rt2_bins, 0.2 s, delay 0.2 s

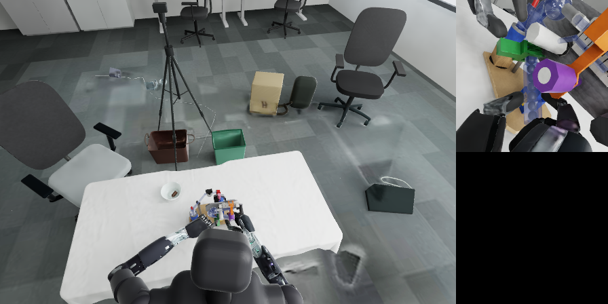R 392 -49 94, 53 82 -22, 75 -33 57, 24, tips 17 18 127, 21 72 146, 6 38 86, -11 34 83, -29 33 81. L 347 15 148, 59 -67 -45, 0 -56 83, 26, tips -35 10 128, -33 69 145, -11 34 84, 6 36 82, 22 39 80. Camera -67 -34 1186, 63 -3 -78, -5 -100 0

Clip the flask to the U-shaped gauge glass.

0 128 128 128 128 128 128 255 128 128 128 128 128 128 128 128 128 128 128 128 128 128 128 129 127 128 128 127 128 166 128 128 128 128 128 128 128 128 128 128 128 128 128 128 128
